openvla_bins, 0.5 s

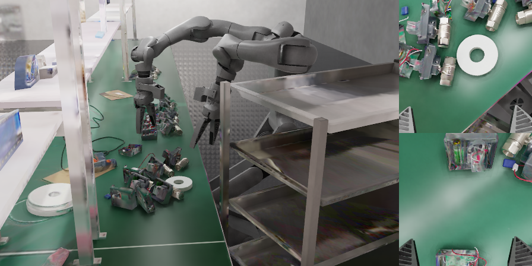R -244 -26 2001, 0 94 34, -44 31 -84, 117. L 11 41 1652, -29 91 28, 57 -7 82, 119. Camera 815, 0 -94 -34

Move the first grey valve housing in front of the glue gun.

210 182 89 104 142 78 250 128 128 128 128 128 128 253
